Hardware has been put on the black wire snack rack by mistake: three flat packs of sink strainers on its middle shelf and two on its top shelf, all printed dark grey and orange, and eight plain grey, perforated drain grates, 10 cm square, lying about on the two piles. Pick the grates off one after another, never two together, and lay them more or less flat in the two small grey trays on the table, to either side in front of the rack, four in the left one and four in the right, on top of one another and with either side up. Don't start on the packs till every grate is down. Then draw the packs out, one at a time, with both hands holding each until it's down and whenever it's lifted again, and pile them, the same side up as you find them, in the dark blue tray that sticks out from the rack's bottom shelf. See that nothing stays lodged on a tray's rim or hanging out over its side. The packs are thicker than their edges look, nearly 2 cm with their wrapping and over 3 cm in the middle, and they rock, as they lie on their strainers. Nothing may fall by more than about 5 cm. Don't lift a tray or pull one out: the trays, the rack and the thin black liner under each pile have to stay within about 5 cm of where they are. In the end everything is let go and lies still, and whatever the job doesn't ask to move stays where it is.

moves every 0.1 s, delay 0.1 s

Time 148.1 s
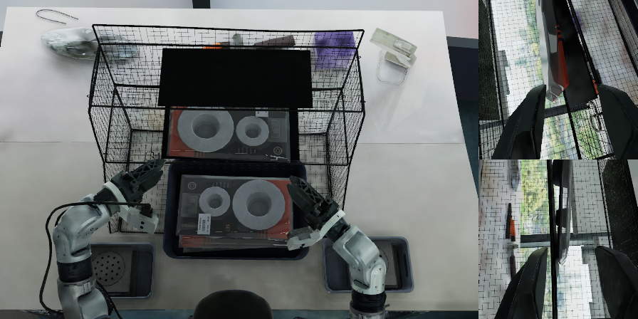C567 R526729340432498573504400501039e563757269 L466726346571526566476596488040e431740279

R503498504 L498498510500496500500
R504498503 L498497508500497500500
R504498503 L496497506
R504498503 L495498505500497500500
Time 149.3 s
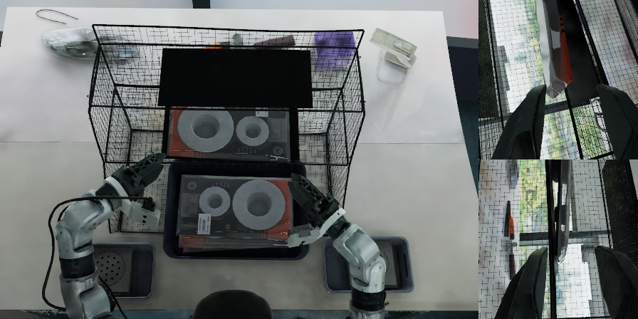C567 R526729341433497574504400500039e563756270 L465725349569526568477596487040e432739281

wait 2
L503500503
L507501506
L509502509
L510504509
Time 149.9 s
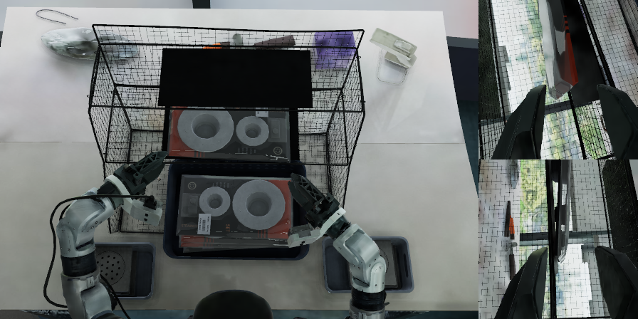C567 R526729341433497574504400501039e563756270 L467725350569525568477596488040e433739282

L509503509
L510504509
L510503510
L510504509
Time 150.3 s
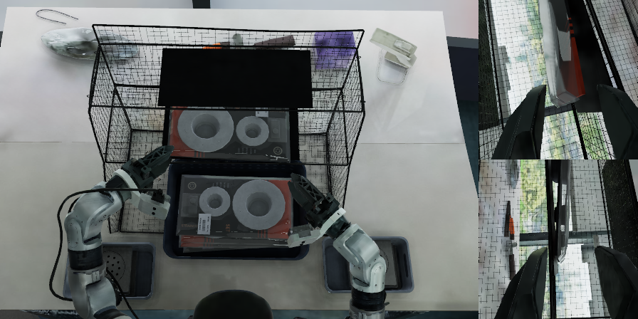C567 R526729341433497574504400500039e563756270 L470725353569525568477596488040e435739285

L508503508
L508503508
L506502505504501494488
L503502503509501489488
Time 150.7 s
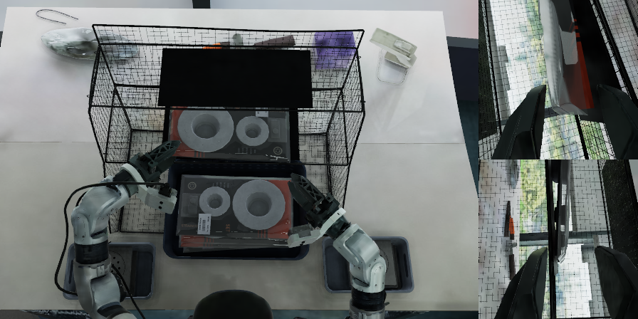C567 R526729341433497574504400500039e563756270 L473725356569524568478597488037e437739286

L501502500511501488494
L500499500511501489500
L500499500507501494472
L500499500503501497472
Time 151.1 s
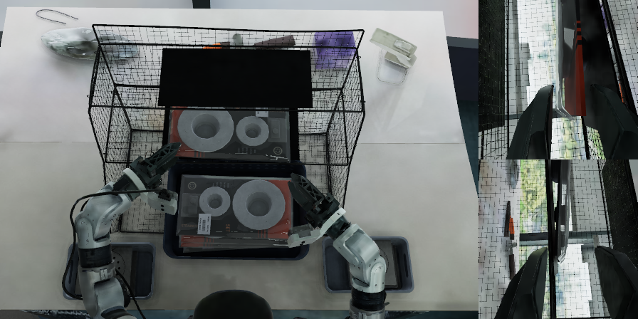C567 R526729341433497574504400500039e563756270 L473726356572507569490600499025e438743285

L501500499501505498479
L501501499500509497480
R496501504 L501502498499511496480
R493501507501500500500 L501503498499512496490
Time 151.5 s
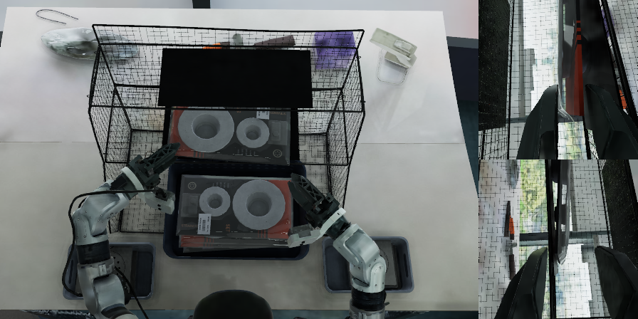C567 R526728341433497574505400500039e563756271 L473726356577505564493600501021e439741287

R490503511 L501502498499508497490
R491504511 L501503498499504499490
R493504508 L501502498
R494503507 L501500498
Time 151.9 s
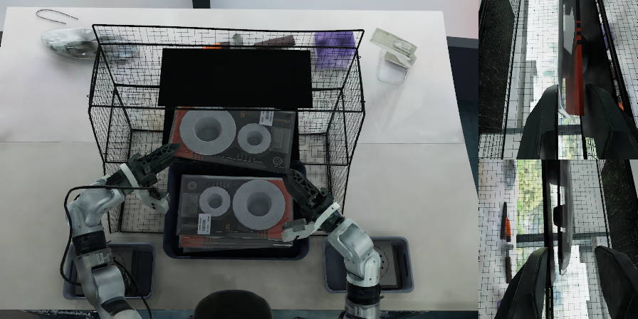C567 R523728344433496574505400499039e561756273 L473727356581503559496600500021e439737289

R494502507 L501500498
R494502507 L501500498
R494502507
R493502507
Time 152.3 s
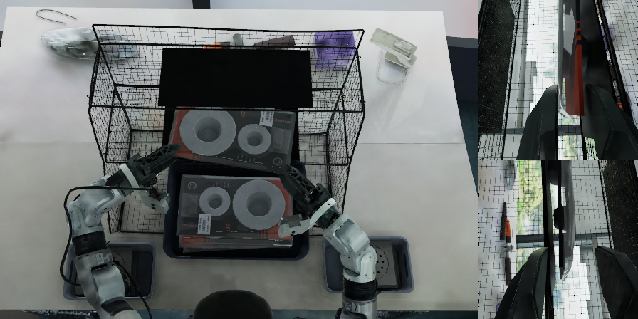C567 R522728346433496574504400499039e560756275 L473727356581503559496600500021e439737289

R495502505
R497503503500500500461
R498502502500500500461
R498501501500500500476
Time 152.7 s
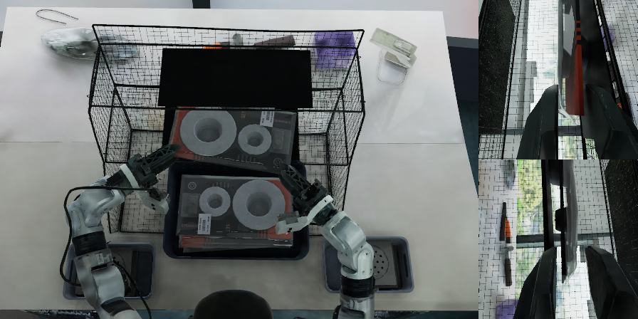C567 R521729347433497574504400500019e560756276 L473727356581503559496600501021e439737289

R498500501500500500482
R498500500500500500482
R498499500500500500482
hold
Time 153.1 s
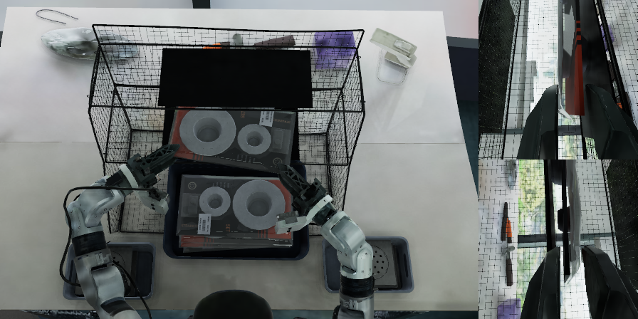C567 R521729347433497574504400500019e560756276 L473727356581503559496600500021e439737289

hold
hold
hold
R499495499 L501496499
R499491498 L501492498
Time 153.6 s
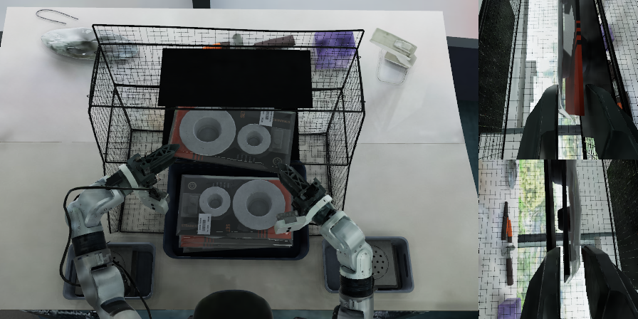C567 R520729347434498575504400500019e560756276 L473727356581503559496600500021e439737289

R499489492 L501489492
R499489485 L501489486
R500491478 L501492478
R500494475 L501494474
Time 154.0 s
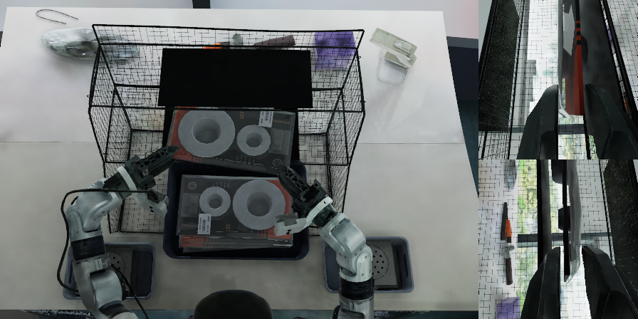C567 R520726345434498575503400501018e560756275 L473724353580503559496600500021e437739286

R499496473502498501490 L501495471502500500490
R499496472503497501490 L500495470
R499497470503497501490 L500496467502498500490
R499497469502496501490 L500497465502498500490
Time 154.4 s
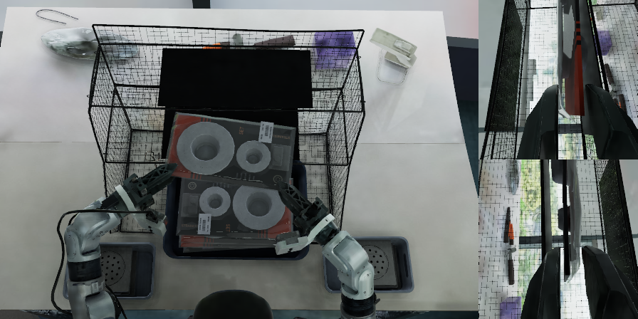C567 R520726334432498574503400500018e561759268 L472724342580503560496600500020e433746276

R499498468502496501490 L500498463502497499490
R499499467501495501490 L500498462502496499490
R500500467500495501490 L500500461501496500490
R500502467500495501490 L501502461500496500490
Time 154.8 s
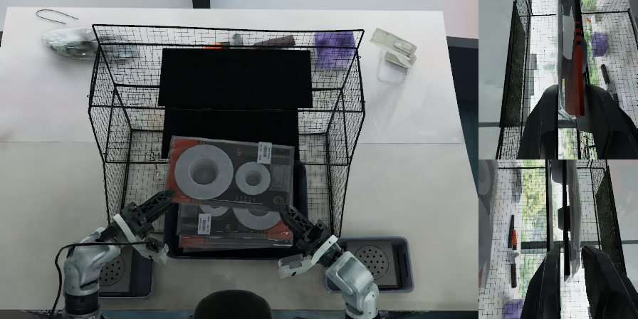C567 R521727323429498571502400500018e562760259 L472726329577502564497600500020e431751262

R501507470497494501490 L502507464497496500490
R503510473495494501490 L503511467495496500490
R505515484491495501490 L506517479491496500490
R506519494489496501490 L507522490489497500490
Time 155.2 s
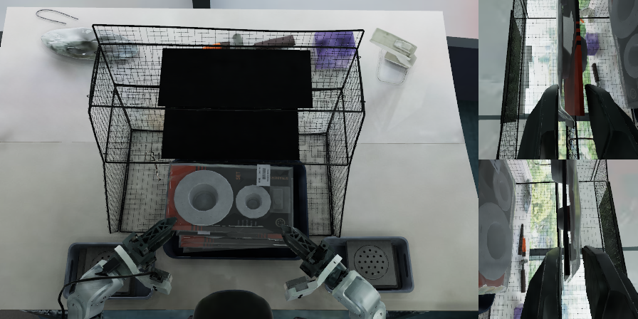C567 R522731315426503567502400506018e564759251 L474730317573506568498600494020e432754251

R506521504488497501490 L507523502489498500490
R506522509488498501490 L507523508489499500490
R505519511490498501490 L506521511491500500490
R504518511492499501490 L505519511492500500490
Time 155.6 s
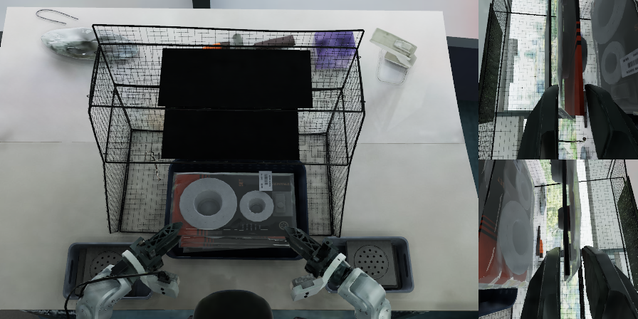C567 R524737318424510565501402518018e566758251 L476736320572513568499598482020e433755250

R503516509493499501490 L504517510494501500490
R502515507494499501490 L503516509495500500490
R501510504496499501490 L502512505497500500490
R500509502 L501510504498500500490
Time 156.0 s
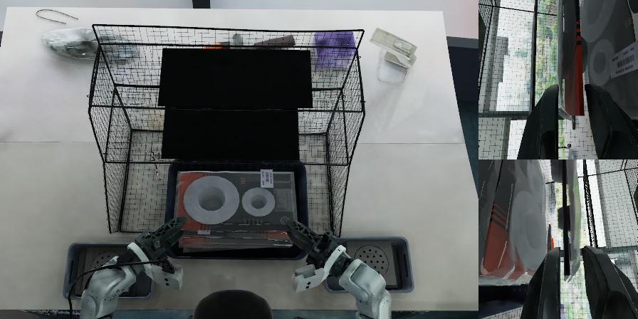C567 R525741321424514564502403524018e566758253 L477741323572517567499597477020e433755252

R500508502 L501509504498500500490
R500507502498499501490 L501508504
R499508501 L501509503
R499508501 L501510503
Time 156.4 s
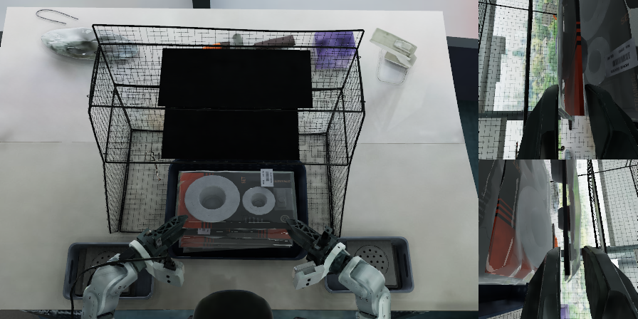C567 R525743322424515563502403525018e566758254 L477742324572518567499597475020e434756253

R499507500 L501508502499500500490
R499506499 L500507501
R499507499 L500508501
R499505499 L501507501
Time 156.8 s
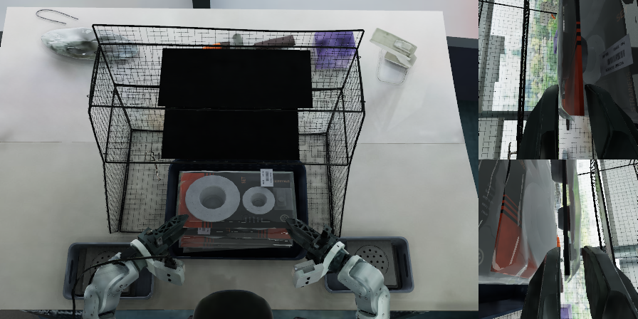C567 R525746323424515563502403526018e565758254 L477745325572518567499597475020e434756253

R499504498 L501505500
R499502497 L501503500
R499501497 L500502499
R499501497 L500502499
R499501497 L500502499
R499501497 L500502499
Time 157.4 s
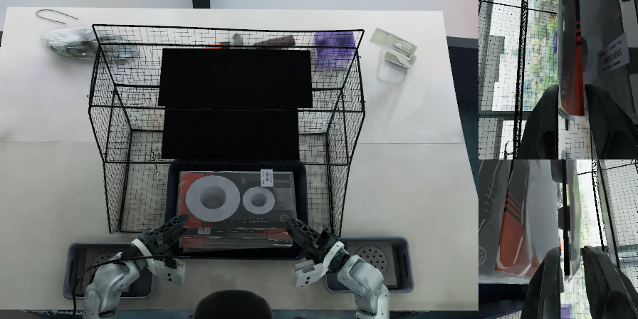C567 R525746323424515563502403526018e565758254 L477746325572518567499597475020e435756253

R499500498
hold
hold
hold
R500500499493500498522 L500501500493501503521
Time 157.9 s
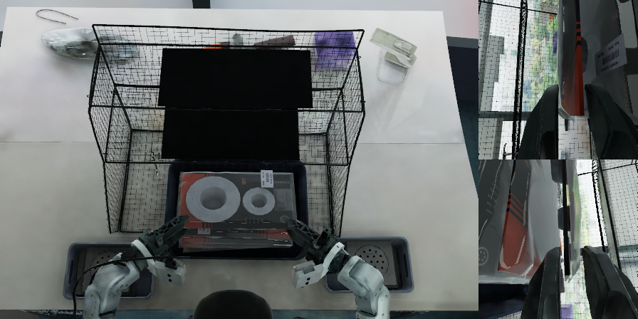C567 R526747323424516563502403526018e566758254 L477746325572518567499597475020e434756253

R500500499487499496522 L499501500487501507521
R503502500481501492517 L498500499482501509516
R507505502479503492500 L495501499481499509500
R508504500479504491500 L494501498481498509500
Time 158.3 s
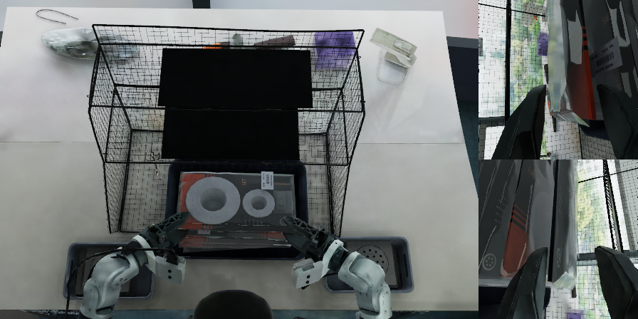C567 R524745322423527558497408538039e569755256 L477746325572533561491592462040e431753257

R510503499479504491500 L493500497481497509500
R517498495486504494500 L487494493487497506500
R522493491493504497500 L481489489493498502500
R523483492500504500500 L480478490501499499500
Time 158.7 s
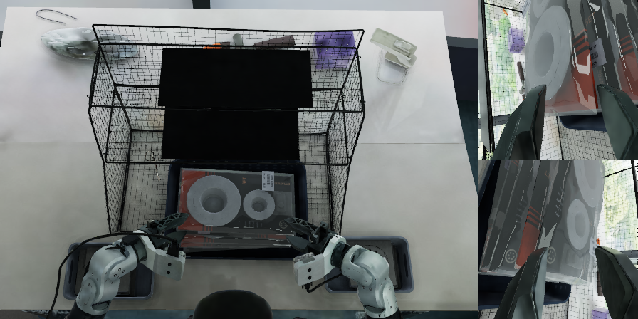C567 R526745319425543551490417555039e573751259 L475745322568550554483582445040e428747261

R521475495505502501500 L483470493506500498500
R515470499508501502500 L488466498508500496500
R512469502509502502500 L492466500509500495500
R508471504509502502500e506491504 L495468502509499495500
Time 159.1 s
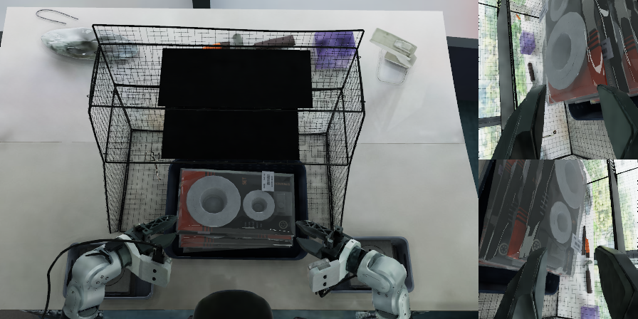C567 R530734317422535552492413548039e575749258 L472734319572542556487587452040e426745259

R507474505508502503500e505492505 L496470503509499496500
R506484506505503502500 L496481503505499498500
R508493506502504500500 L496491503
R508500506500505498500 L495497503
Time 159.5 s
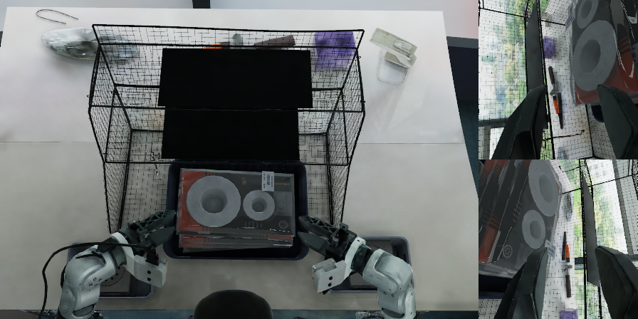C567 R530727317420528553495409541039e576747260 L472727319574535558489591459040e426745261

R508501505500504498500 L495498503
R508501505499504498500 L495498503
R508501506499504498500 L496498502
R507502505499504499500 L497498502
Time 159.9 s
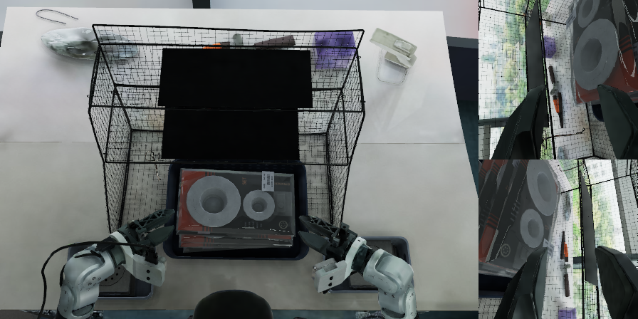C567 R530727317421529554495409541039e576747260 L472727320573535558489591459040e426744261

R505501503500503499500 L497499501
R503501501
hold
hold
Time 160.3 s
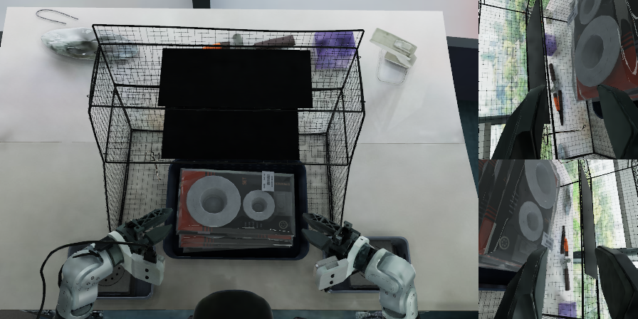C567 R532727318423529557496409541039e576747260 L471727320573535559489591459040e426744261

hold
hold
hold
hold
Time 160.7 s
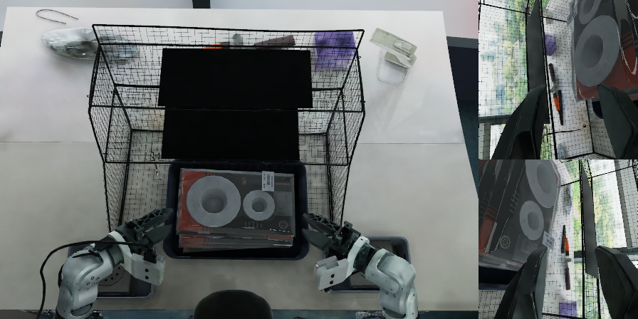C567 R532728318423529557496409541039e576747260 L471727320573535559489591459040e426744261

hold
hold
hold
hold
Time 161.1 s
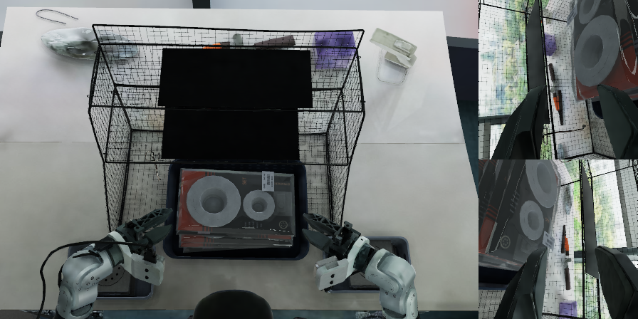C567 R532728318423529557495409541039e576747260 L471727320573535559489591459040e426744261

hold
hold
hold
hold
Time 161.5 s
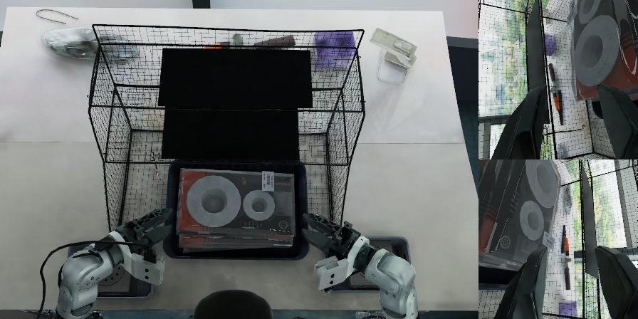C567 R532728318423529557495409541039e576747260 L471727320573535559489591459040e426744261

done
